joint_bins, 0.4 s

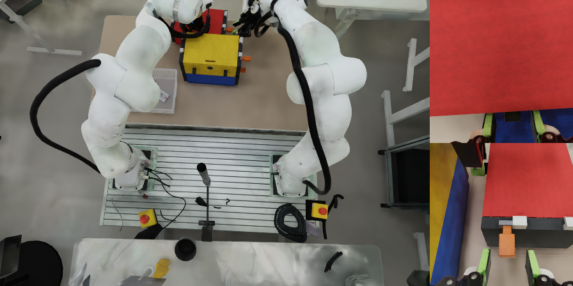R joints 27 21 -13 -106 66 125 -109, 626 -88 121, 7 76 -64, 100 -8 1, 39. L joints -57 28 36 -93 -18 114 -10, 585 96 98, -4 -1 -100, -8 -100 1, 38. Camera -173 -29 1164, 22 1 -98, 4 -100 0

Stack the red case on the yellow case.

126 125 127 127 126 125 128 119 128 125 129 132 130 121 127 118
